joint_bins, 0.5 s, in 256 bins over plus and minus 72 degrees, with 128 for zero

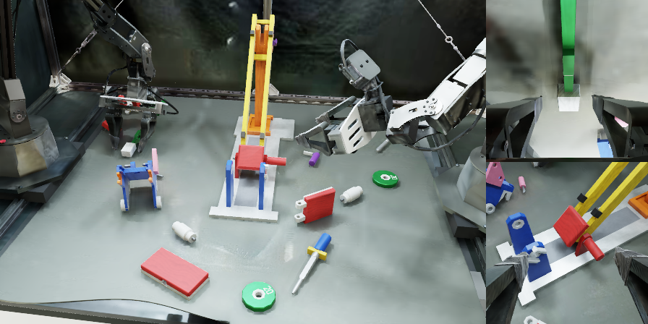R joints 35 -12 55 -90 56 125, -25 -115 175, 45 81 -39, 88 -48 2, 66. L joints 50 11 41 -17 63 -25, 115 288 19, -51 5 -86, -8 -100 -1, 53. Camera -745 -87 587, 82 11 -56, 13 -99 0

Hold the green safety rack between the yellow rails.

128 128 128 128 128 128 255 128 128 128 128 128 128 0
